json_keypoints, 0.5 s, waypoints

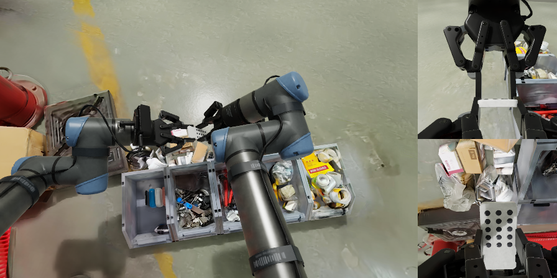R 586 31 245, -28 68 -68, -93 -38 0, 37. L 574 61 253, 35 -86 -38, -92 -38 1, 38. Camera 339 -56 912, 33 8 -94, 24 -97 0
{"right": {"points": [619.5, -49.8, 327.1, 612.6, 42.2, 245.2, 559.8, 20.6, 245.3]}, "left": {"points": [532.0, 163.8, 298.7, 547.3, 49.9, 253.7, 600.9, 72.1, 253.3]}}

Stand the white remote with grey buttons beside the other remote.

{"right": {"points": [619.7, -49.8, 327.4, 621.0, 45.4, 245.4, 552.1, 17.3, 245.5]}, "left": {"points": [530.8, 163.8, 297.6, 563.8, 57.1, 252.5, 582.3, 64.7, 252.3]}}
